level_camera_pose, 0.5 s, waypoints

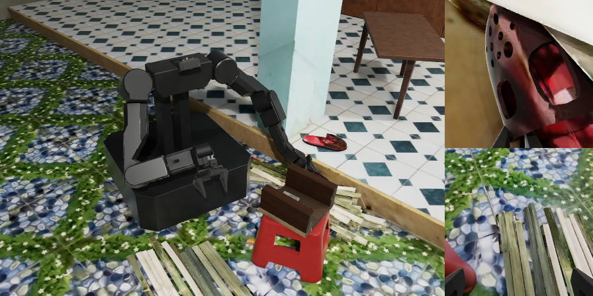R -26 1009 1177, 31 57 -76, -92 0 -39, 82. L 492 1323 1706, 79 61 -5, -61 79 5, 11. Base. Camera 1412, 0 56 83, 100 0 0
R493752544531557424408500461082 L623831677579561495439579505011 B500500500

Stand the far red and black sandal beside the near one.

R493752544531557424408500461083 L613817680579561495439579504000
